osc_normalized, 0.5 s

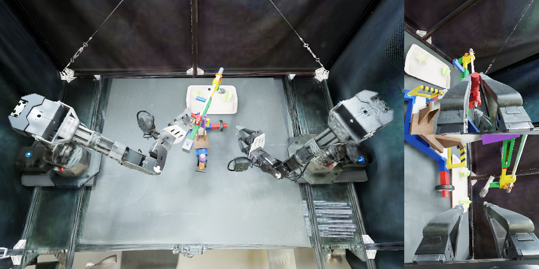R 82 -161 122, 78 57 -24, 30 0 95, 28. L 101 25 236, 91 -40 -8, -13 -47 87, 11. Camera -319 -5 974, 41 -2 -91, -2 -100 2

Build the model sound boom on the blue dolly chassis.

[0.000, 0.000, 0.000, 0.000, 0.000, 0.000, 0.05, 0.009, 0.023, -0.051, -0.300, 0.128, 0.023, 1.00]
